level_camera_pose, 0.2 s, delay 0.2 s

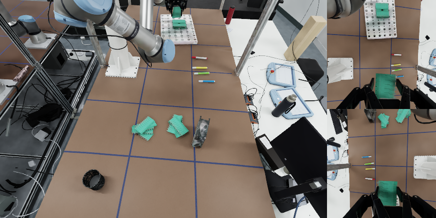R 95 548 1156, 13 99 4, -99 12 8, 60. L 105 548 1243, 11 99 -6, 99 -11 -9, 72. Camera 1004, 1 82 58, 100 -1 0
R524637539513599504401512508060 L526637561511599494599489491072

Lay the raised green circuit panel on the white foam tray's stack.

R524637539513599504401512508026 L526637560511599494599489490032
